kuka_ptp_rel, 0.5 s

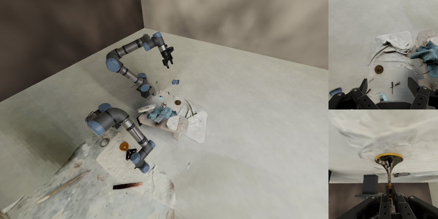R joints -98 -141 -86 -108 92 1, 374 -481 91, -90 15 -42, -17 -99 1, 10. L joints -43 -53 -109 -86 70 42, 373 368 575, 49 2 -87, 2 -100 -1, 88. Camera 865 -590 1245, -31 52 -80, 86 51 0

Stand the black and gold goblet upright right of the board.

R: PTP_REL {A1 0.00, A2 -0.42, A3 0.00, A4 0.43, A5 0.00, A6 0.00}
R: GRIP(0.2)
